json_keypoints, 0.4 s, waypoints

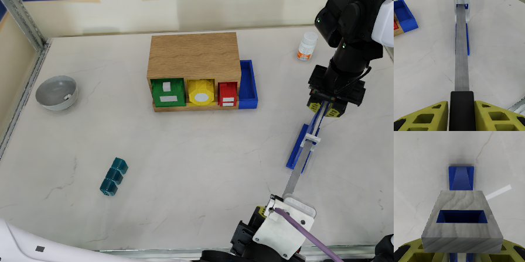R 323 -243 120, 0 0 -100, -50 -87 0, 15. L 82 -99 150, 75 -43 -51, -51 -86 -1, 21. Camera -41 14 619, 54 4 -84, -1 -100 -5
{"right": {"points": [322.7, -243.3, 240.2, 331.3, -227.7, 120.2, 313.9, -258.0, 120.1]}, "left": {"points": [-7.5, -47.5, 211.1, 71.7, -116.9, 150.1, 92.3, -81.9, 150.5]}}

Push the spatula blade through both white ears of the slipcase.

{"right": {"points": [322.4, -243.3, 240.1, 327.3, -234.3, 120.2, 317.3, -251.6, 120.1]}, "left": {"points": [3.5, -56.6, 209.6, 88.4, -117.4, 149.5, 98.5, -100.2, 149.7]}}
